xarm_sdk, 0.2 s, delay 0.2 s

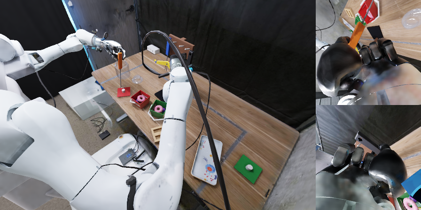R 652 -126 352, 98 0 -20, 0 -100 -1, 22, tips -21 -145 242, -21 -180 244, -5 -142 145, 21 -138 143, 37 -147 131. L 441 250 300, -24 -86 -45, 96 -13 -26, 23, tips -41 150 229, -42 185 228, -20 154 132, 0 155 130, 15 166 116. Camera 142 -497 750, 40 50 -76, 77 -64 -1
right.set_servo_cartesian([652.4, -126.0, 352.2, -177.5, -78.4, -2.6])
right.set_gripper_position(196)
right.move_thumb(-20.9, -145.4, 242.5)
right.move_index(-21.2, -179.5, 243.7)
right.move_middle(-5.0, -142.1, 144.6)
right.move_ring(20.6, -137.9, 143.4)
right.move_little(36.7, -147.2, 130.8)
left.set_servo_cartesian([440.9, 250.1, 299.7, -150.3, 58.6, 108.2])
left.set_gripper_position(205)
left.move_thumb(-41.5, 150.4, 229.4)
left.move_index(-41.8, 184.7, 228.0)
left.move_middle(-19.6, 154.5, 132.4)
left.move_ring(0.4, 155.5, 130.2)
left.move_little(14.9, 165.9, 116.0)

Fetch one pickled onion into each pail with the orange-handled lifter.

right.set_servo_cartesian([659.1, -47.6, 349.0, -177.7, -78.5, -1.8])
right.set_gripper_position(0)
right.move_thumb(-20.9, -144.8, 242.7)
right.move_index(-21.1, -179.2, 243.6)
left.set_servo_cartesian([441.1, 250.2, 299.4, -150.3, 58.6, 108.2])
left.set_gripper_position(0)
left.move_thumb(-41.4, 150.1, 229.5)
left.move_index(-41.8, 184.8, 228.0)
left.move_middle(-19.7, 154.5, 132.3)
left.move_ring(0.3, 155.5, 130.1)
